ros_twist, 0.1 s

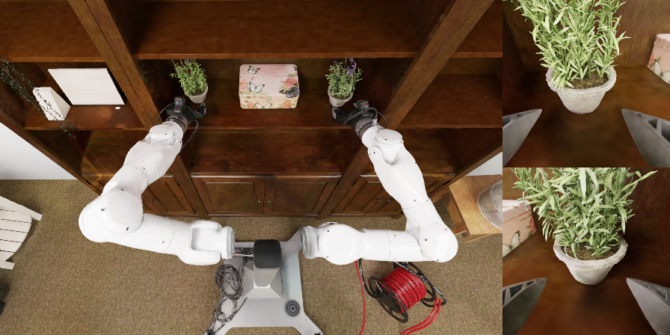R 535 -331 450, 92 15 -37, 16 -99 0, 86. L 563 294 456, 92 -13 -37, -14 -99 0, 85. Camera -187 41 1264, 49 1 -87, 0 -100 -1

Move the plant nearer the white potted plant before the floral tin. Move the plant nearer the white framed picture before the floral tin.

right_twist: {linear: {x: 0.010, y: -0.016, z: 0.002}, angular: {x: 0.00, y: 0.00, z: 0.00}}
right_gripper: {position: 0.087}
left_twist: {linear: {x: 0.000, y: 0.000, z: 0.000}, angular: {x: 0.00, y: 0.00, z: 0.00}}
left_gripper: {position: 0.086}
